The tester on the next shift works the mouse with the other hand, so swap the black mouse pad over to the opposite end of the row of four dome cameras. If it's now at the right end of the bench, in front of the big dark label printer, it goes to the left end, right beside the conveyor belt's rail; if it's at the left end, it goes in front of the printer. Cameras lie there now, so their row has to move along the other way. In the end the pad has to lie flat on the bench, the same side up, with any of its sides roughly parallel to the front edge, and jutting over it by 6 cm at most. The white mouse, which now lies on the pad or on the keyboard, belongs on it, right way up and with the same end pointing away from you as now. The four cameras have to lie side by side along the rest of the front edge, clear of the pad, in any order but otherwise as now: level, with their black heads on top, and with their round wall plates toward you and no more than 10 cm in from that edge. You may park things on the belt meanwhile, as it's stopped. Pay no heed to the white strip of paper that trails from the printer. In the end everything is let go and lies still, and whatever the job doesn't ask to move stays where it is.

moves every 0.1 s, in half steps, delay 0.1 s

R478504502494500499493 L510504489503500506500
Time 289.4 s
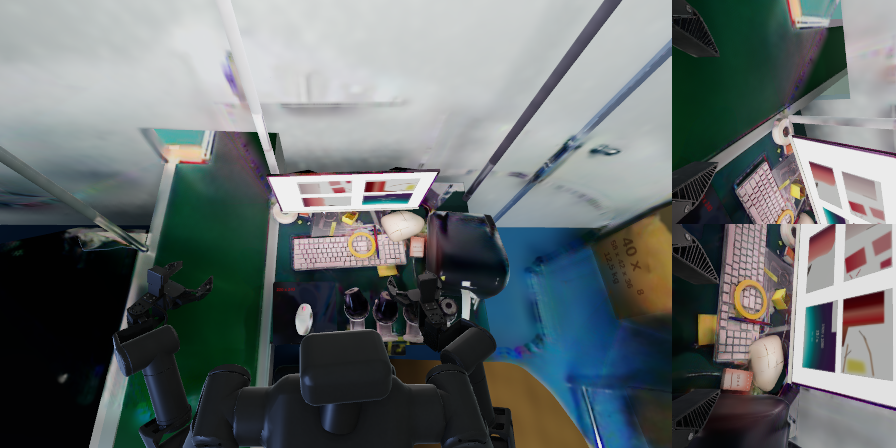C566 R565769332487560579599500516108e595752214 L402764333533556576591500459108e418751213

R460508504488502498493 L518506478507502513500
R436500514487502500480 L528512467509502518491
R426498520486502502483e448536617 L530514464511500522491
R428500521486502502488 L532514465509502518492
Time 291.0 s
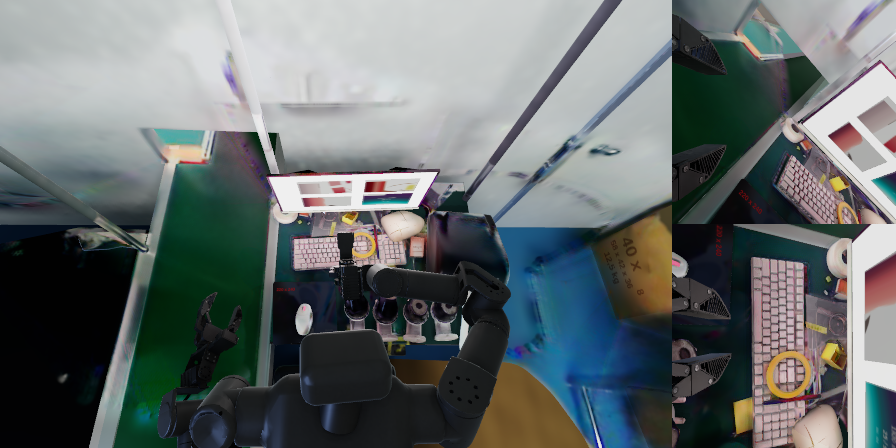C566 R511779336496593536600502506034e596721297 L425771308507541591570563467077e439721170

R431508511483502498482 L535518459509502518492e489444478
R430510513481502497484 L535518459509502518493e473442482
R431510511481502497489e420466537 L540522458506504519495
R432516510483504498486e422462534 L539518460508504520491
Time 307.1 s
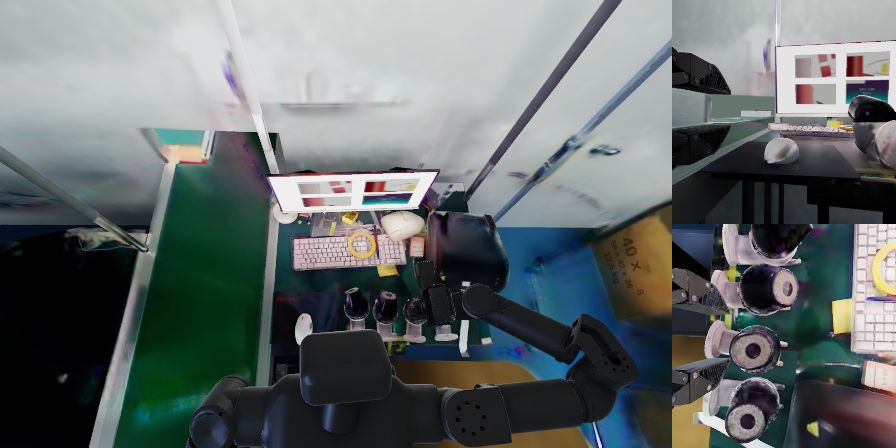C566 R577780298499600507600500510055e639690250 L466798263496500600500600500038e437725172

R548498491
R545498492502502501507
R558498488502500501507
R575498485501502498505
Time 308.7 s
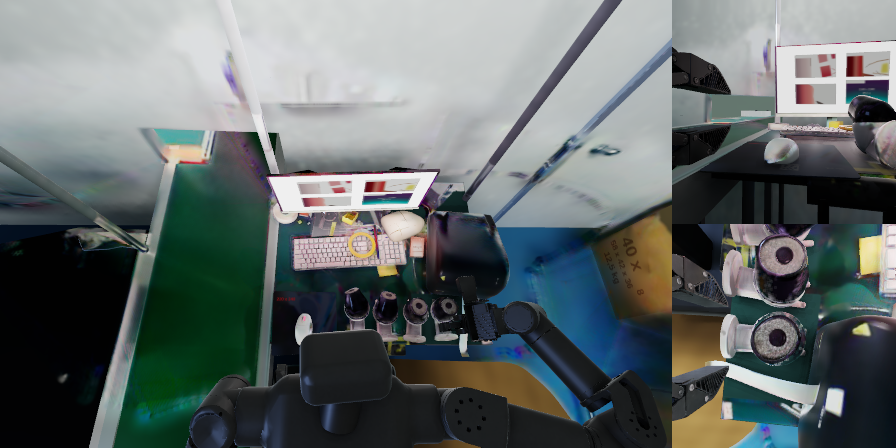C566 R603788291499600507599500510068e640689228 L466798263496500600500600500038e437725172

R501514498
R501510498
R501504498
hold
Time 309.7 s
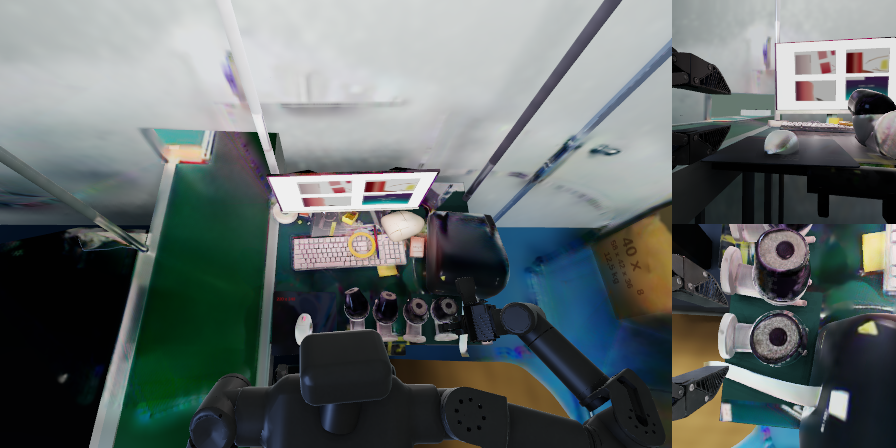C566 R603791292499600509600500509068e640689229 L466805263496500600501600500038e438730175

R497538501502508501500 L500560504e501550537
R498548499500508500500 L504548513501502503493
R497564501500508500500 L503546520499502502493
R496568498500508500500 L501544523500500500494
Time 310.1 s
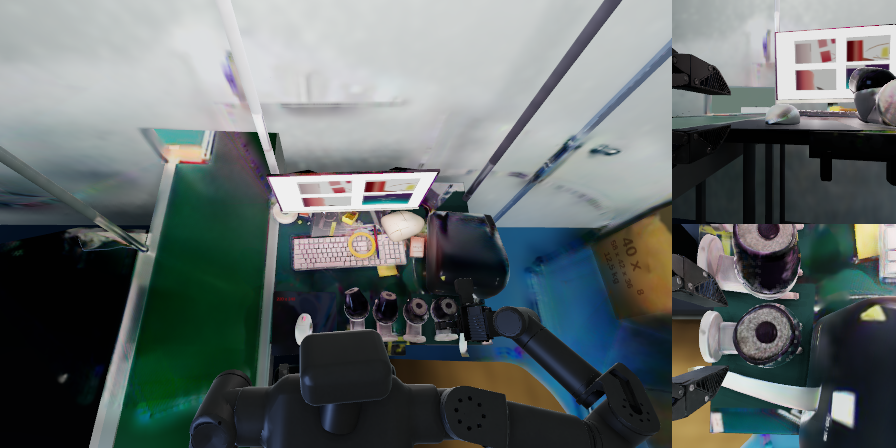C566 R603801294500599511600500503068e640690233 L465816265496500600499600500033e440738181

R497570494 L500526534501500498490
R499574493 L501510546501500498491e486522527
R500550491 L500500534500500500494e481514519
R500536491 L503498533500502500491
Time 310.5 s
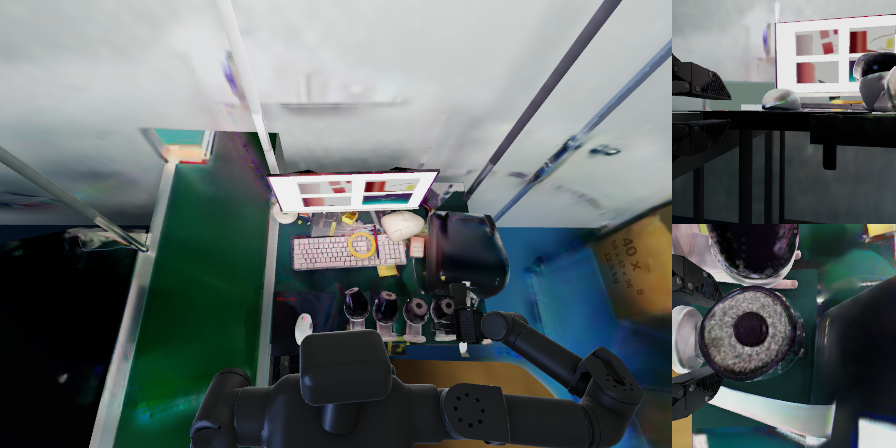C566 R603814293500599511600500501068e640692240 L465819272496500600499600500024e440743186

R499538497 L502500535500500500492
R500528496500498500460 L500498527503500499486
R501510494498498499460 L502498510501500498489
R502500496498500499460 L500500500500500500494
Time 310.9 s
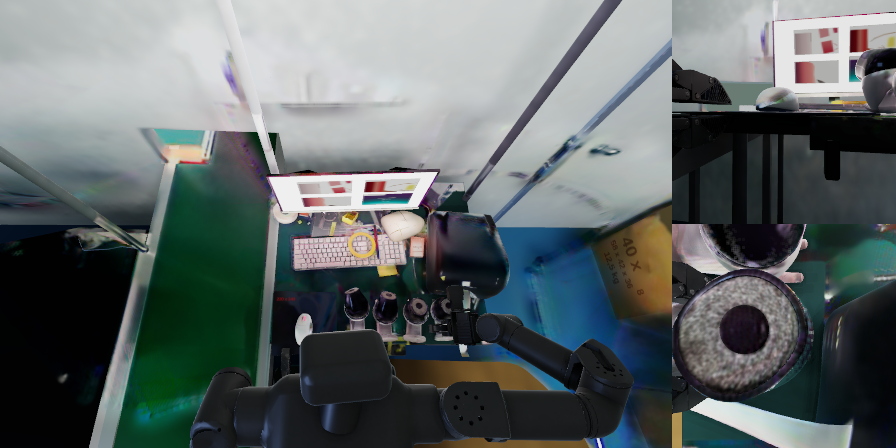C566 R603819293500599511600500502054e640693243 L465819277496500600500600500008e438744188

R501500498500500500460
R501500498500500500460
R501500498500500500460
hold
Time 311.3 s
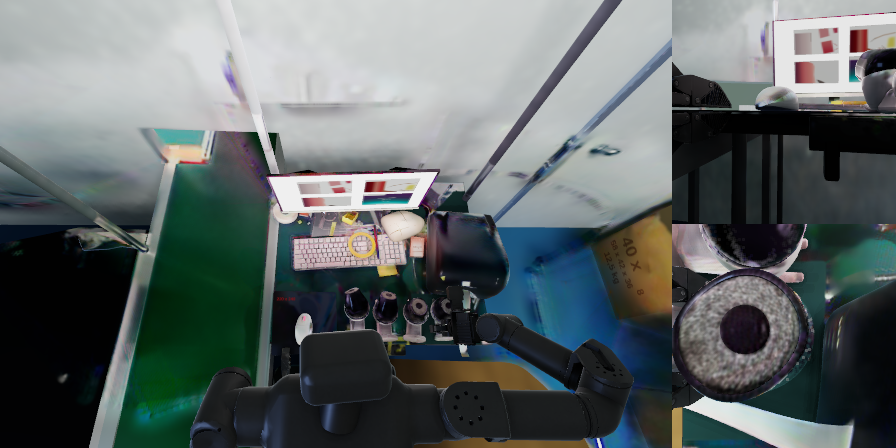C566 R603819293500599511600500501054e640693243 L465819277496500600500600500006e438744188

L500500500500500500494
L500500500500500500494
hold
hold
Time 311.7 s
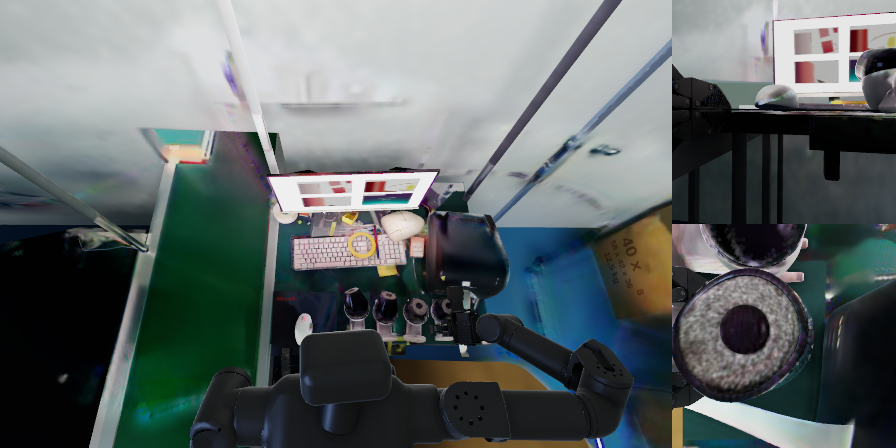C566 R603819293500599511600500501054e640693243 L465819277496500600500600500002e438744188

hold
hold
R500480500 L501484498
R500460500 L500470496
R496448512 L501462494
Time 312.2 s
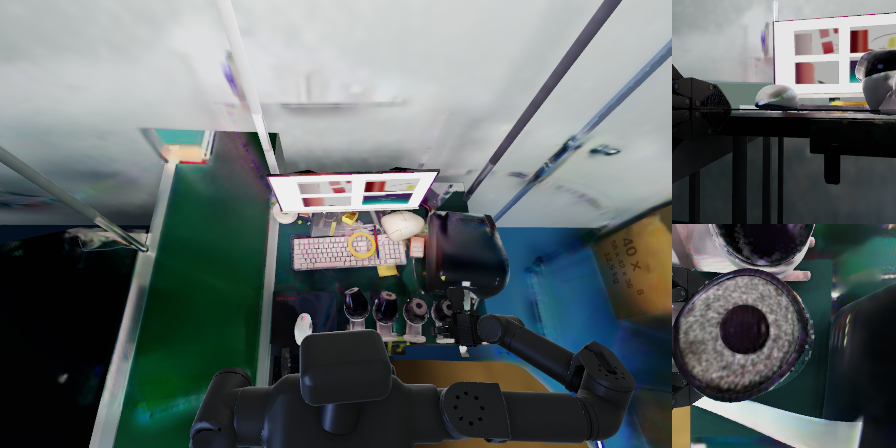C566 R604817291500600509600500502054e640693241 L465818276496500600500600500002e437743187

R498444517 L501462494e472478488
R497466514 L502478496e479488496
R497486514e501492503 L504492497
R497496510
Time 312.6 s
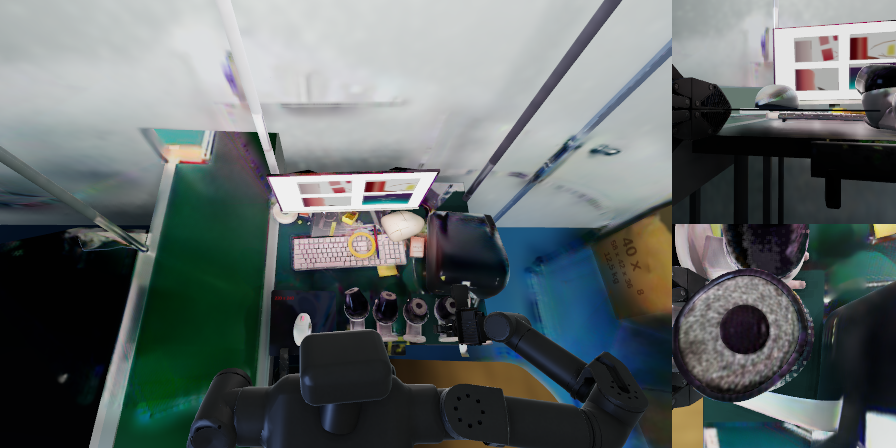C566 R604809292500599510600500501054e640691236 L465812276496500600500600500002e434740185

R495498504
R495498504
R496496507
R498498504
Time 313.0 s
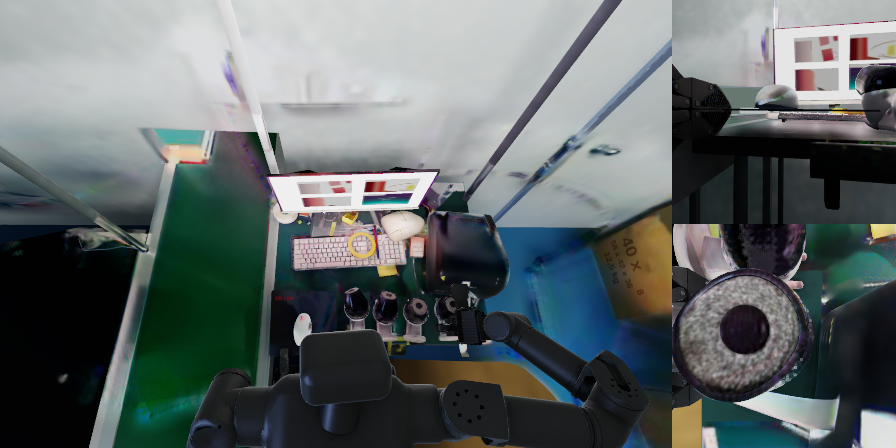C566 R603809292500599510600500501054e640691237 L465812275496500600500600500002e434740185

R498498504
hold
hold
hold
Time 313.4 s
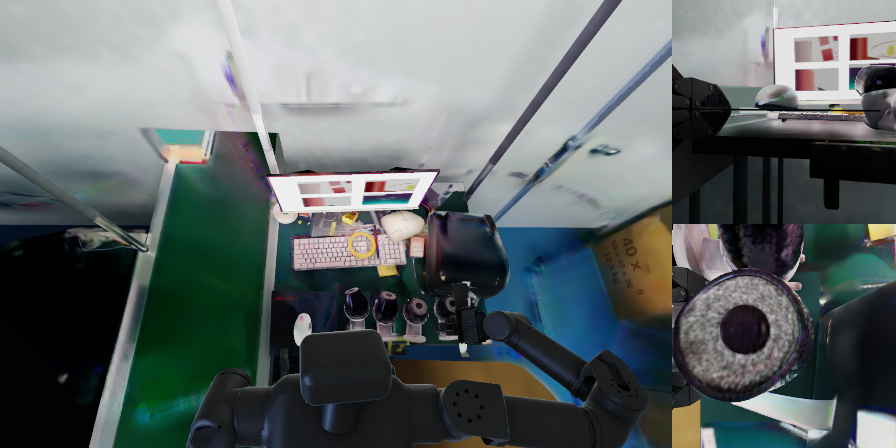C566 R603809293500599511600500501054e640690236 L465812275496500600500600500002e433739184

hold
R500478500 L500480500
R500456500 L500458500
R503422504 L500430500
R503400508 L498412499
R486394513 L487406504
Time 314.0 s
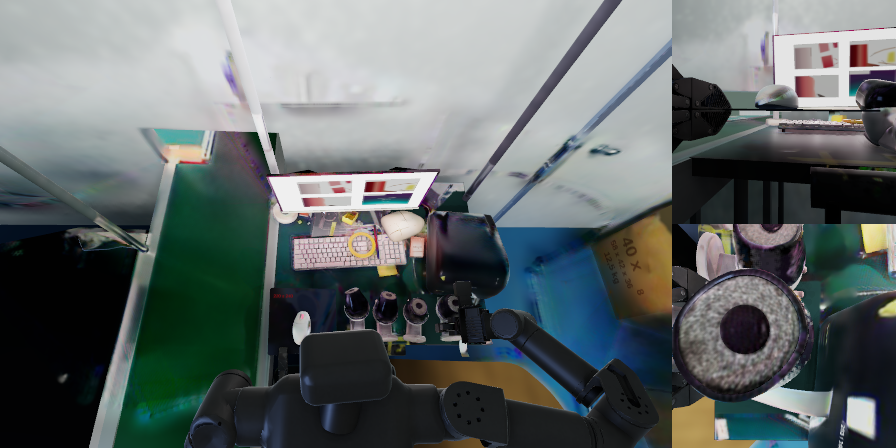C566 R602795291499600509600501501054e640688231 L465799276496500600499600500002e428733181

R470396514 L477408509
R448434509 L463432519
R436468510e502492530 L451456524
R428486501e504496545 L447470529
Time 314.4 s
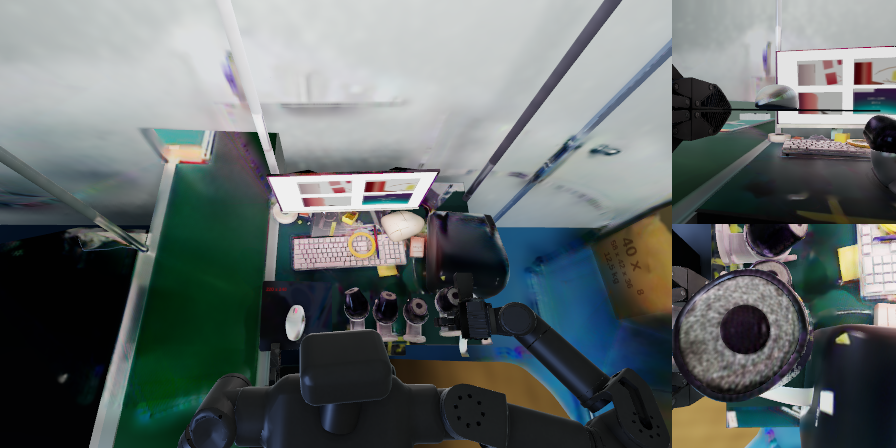C566 R593781294500599511600500500054e640687230 L458786279496500600500600500002e420724179

R457494496 L467480519
R457500496 L467488521500502500499
R443500502 L455492526
R423502496497500501490 L444486534
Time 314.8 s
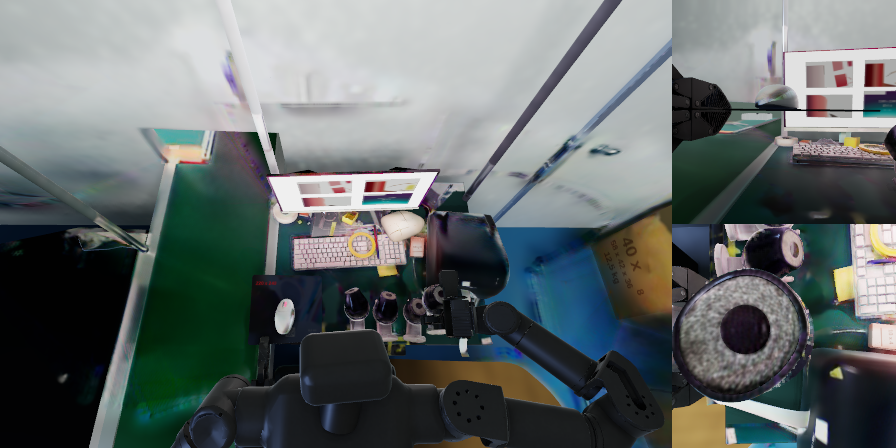C566 R584780294500599512600500500054e640687236 L451783283496501600500600499002e414721181

R454504494 L466488523
R453504496 L466490523
R440502498 L457490527
R422502493 L446486535
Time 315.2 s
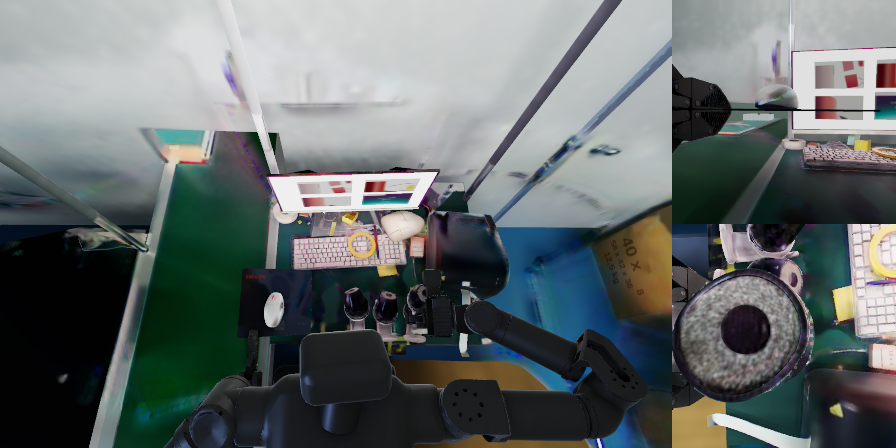C566 R570780294500599511600500499054e639691248 L441781289496501600500600499002e407718185

R454502494 L466490523
R454502494 L466490523502502501499
R442502499 L454488528
R423502496 L443484536
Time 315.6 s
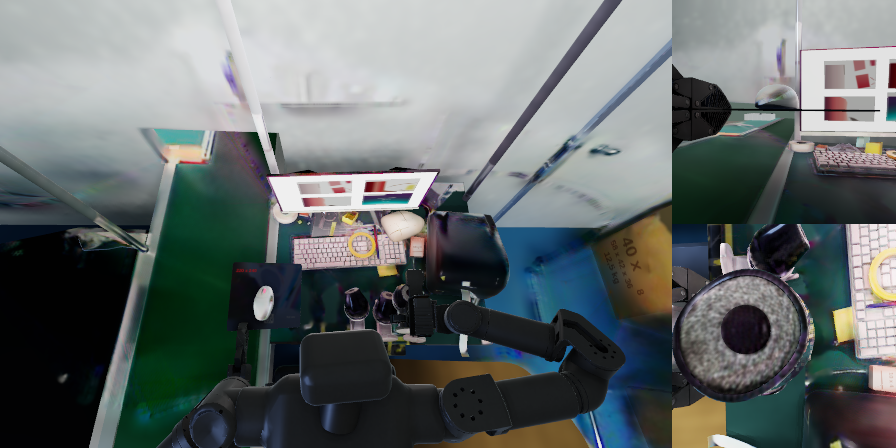C566 R559780295500599511600500499054e636695261 L432780294497501600501600499002e401715188

R453502496 L466488523
R454502494e473528547 L467488521
R443502497 L455488526502502501499
R422502498 L443484536
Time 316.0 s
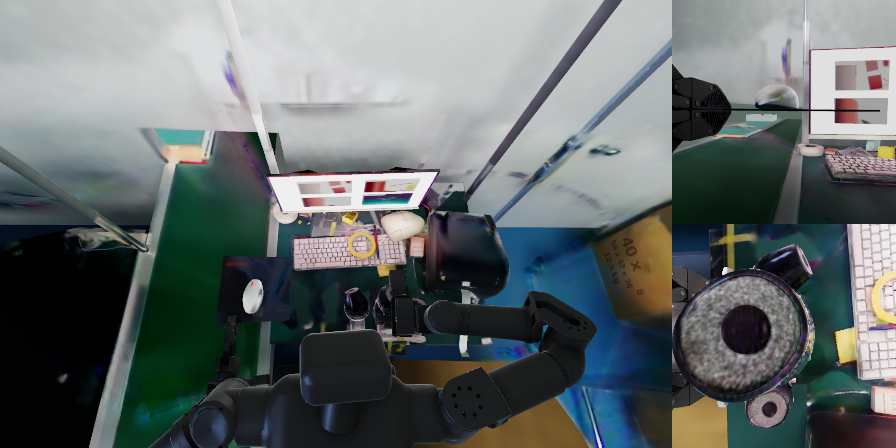C566 R550780294501599510600499499054e631700272 L426778298497501600501600499002e397712191

R453502500 L464490522
R453502500502500501490 L464490522
R442500503 L454490528
R424500499e425506578 L441486535502502501499
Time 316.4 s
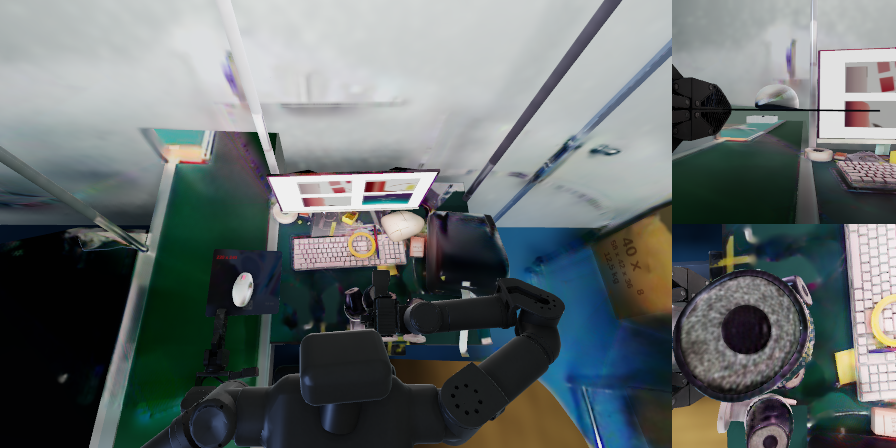C566 R536780294500599511600500499054e620705285 L416776304498500600500600500002e393708195

R453502503e448484556 L464490522
R457500505 L462490521
R443500506 L455490526
R425500501 L442488533
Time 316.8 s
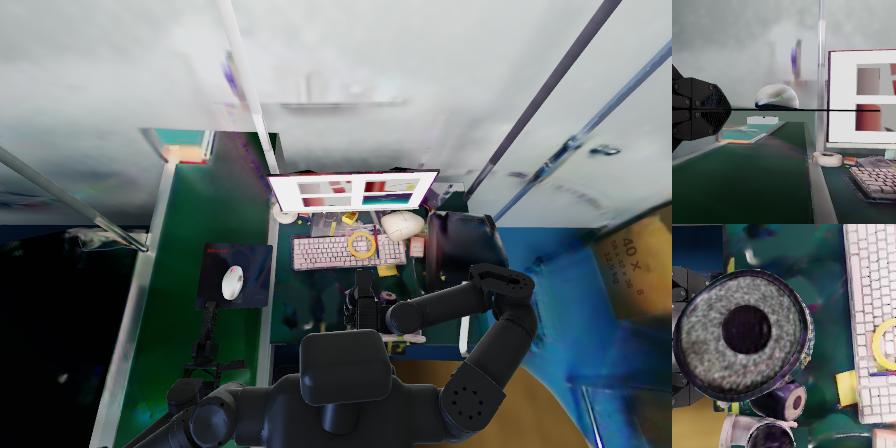C566 R524780294500599511600500499054e608706296 L407775309499500600501600500002e390705198

R454500501e443482540 L465490520
R454502501e441474539 L472492515
R443504509 L474494516
R427504507 L467492519501502503499
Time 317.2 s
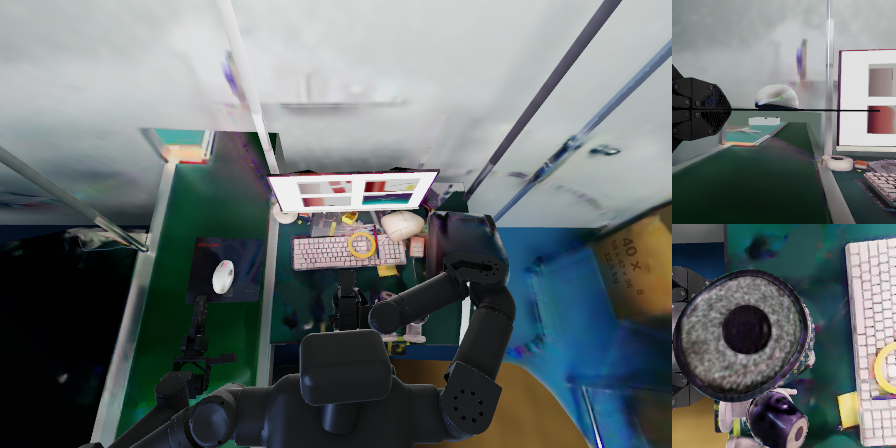C566 R515780294500599510600500499054e596705303 L402773312499500600501600500002e389704200

R456502502 L480494512
R465524502e451482520 L488498505
R462546503500502500490e440484520 L496498503
R462548507 L496498503
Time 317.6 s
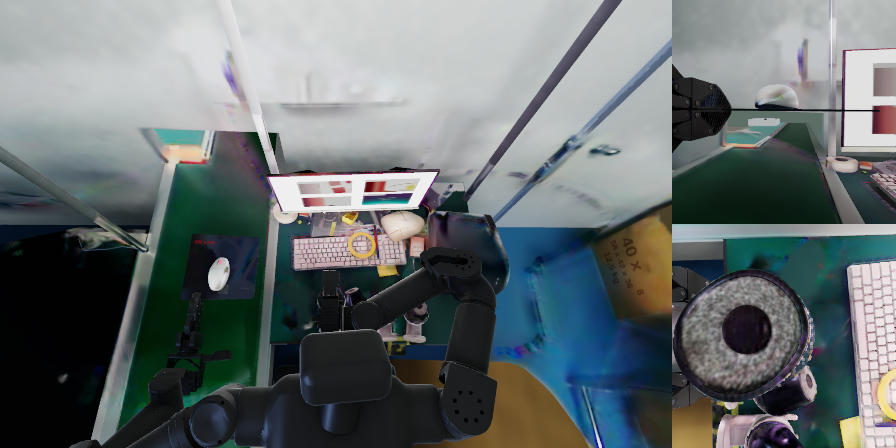C566 R503785294499599510600501499054e583706308 L399773314500500600500600500002e388703201

R479558505 L497498501
R493570501e472514501
R505574496e478514500
R506570501
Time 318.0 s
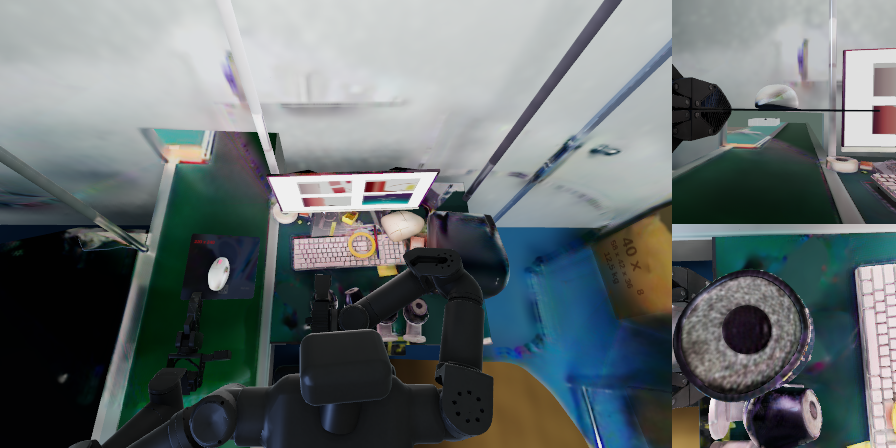C566 R499795294499599510600501499054e576707309 L399773314500500600500600500002e388703201

R504568505
R507562499
R505542498
R503534499
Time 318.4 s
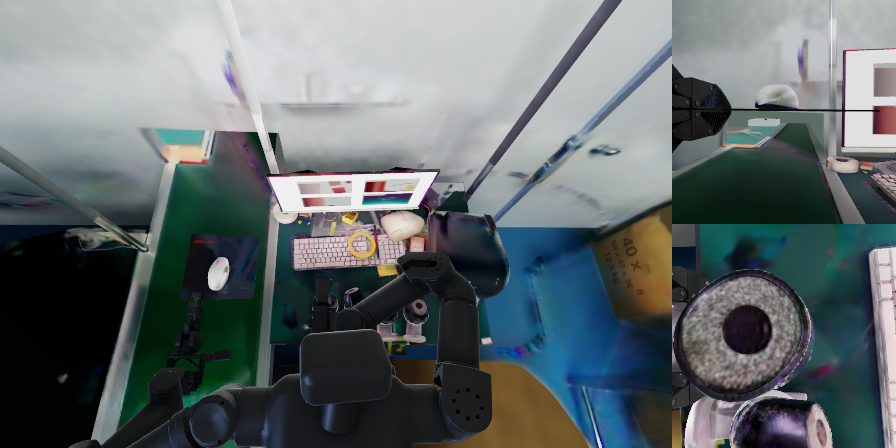C566 R500808295500599510600501498054e574712308 L398773314500500600500600500002e388703201

R500532500
R503530499
R503526499
R504516500e505520491
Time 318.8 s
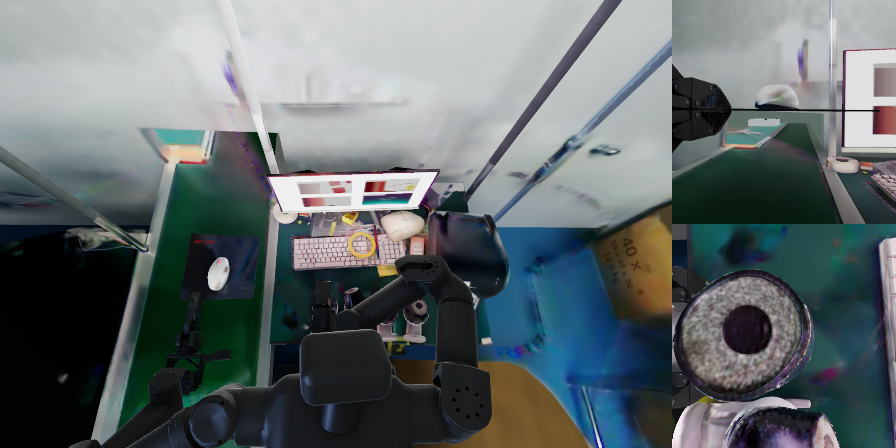C566 R500814295499599511600501498054e573715307 L398773314500500600500600500002e388703201

R503512499e505520491
R503512499
R501512503
R501512503
